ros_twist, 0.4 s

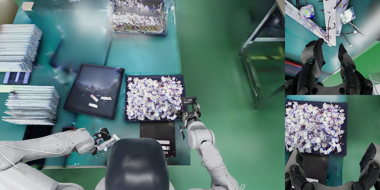R 461 -244 222, 82 12 -56, 14 -99 -2, 121. L 257 259 38, 1 0 -100, -84 -54 -1, 27. Camera 79 -21 1220, 41 1 -91, 2 -100 0

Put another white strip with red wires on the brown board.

right_twist: {linear: {x: 0.000, y: 0.000, z: 0.000}, angular: {x: 0.00, y: 0.00, z: 0.00}}
right_gripper: {position: 0.121}
left_twist: {linear: {x: -0.002, y: 0.001, z: -0.039}, angular: {x: -0.01, y: 0.02, z: 0.02}}
left_gripper: {position: 0.028}
